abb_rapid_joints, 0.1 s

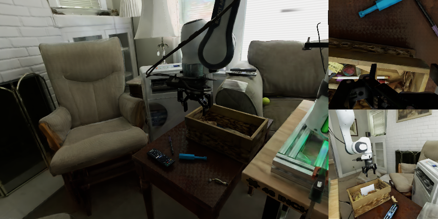R joints 30 20 -10 -148 -4 169 103, 409 138 167, 2 -6 -100, 98 21 1, 77. Camera -13 666 512, 68 -59 -43, -68 -73 -7
MoveAbsJ [30.5,20.2,-10.3,-148.3,-4.1,168.9,103.4], vmax, fine, tool0;
g_MoveTo 77.5;

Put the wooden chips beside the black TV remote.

MoveAbsJ [26.3,15.5,-9.9,-155.1,0.4,171.2,104.7], vmax, fine, tool0;
g_MoveTo 77.9;
